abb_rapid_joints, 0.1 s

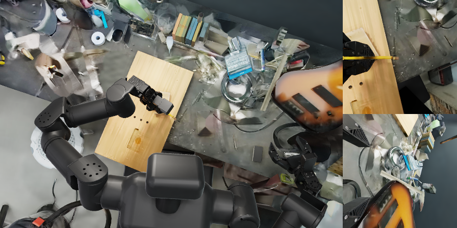R joints 50 -13 -58 -138 -22 37 57, 260 -441 185, 75 30 -59, 36 -93 -2, 108. L joints -46 50 -66 -126 -8 39 -77, 311 77 106, -18 -35 -92, -89 45 1, 8. Camera 165 16 1408, 10 1 -99, 15 -99 0
T_ROB_R: MoveAbsJ [50.4,-12.9,-58.3,-138.4,-22.1,37.0,56.8], vmax, fine, tool0;
T_ROB_R: g_MoveTo 108.0;
T_ROB_L: MoveAbsJ [-45.6,50.1,-65.9,-126.4,-8.5,39.2,-77.4], vmax, fine, tool0;
T_ROB_L: g_MoveTo 7.9;

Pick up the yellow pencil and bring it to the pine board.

T_ROB_L: MoveAbsJ [-44.6,53.4,-63.2,-124.8,-7.1,33.3,-78.4], vmax, fine, tool0;
T_ROB_L: g_MoveTo 0.0;
